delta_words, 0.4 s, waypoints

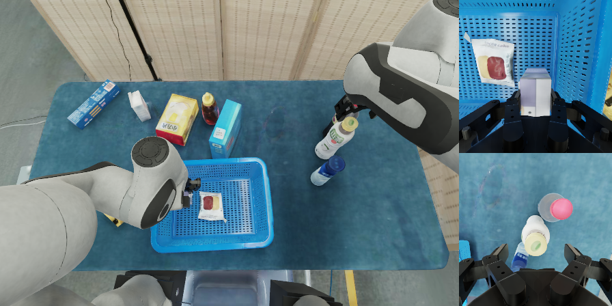R 346 594 339, 1 100 -1, 99 -1 10, 85. L -149 760 173, 0 100 0, -100 0 -5, 38. Camera 843, 0 93 36, 100 0 0

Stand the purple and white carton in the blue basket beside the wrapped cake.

R left 1 down 11 near 3 ccw 1 tipleft 1 close 3 L near 1 tipaway 0 open 18
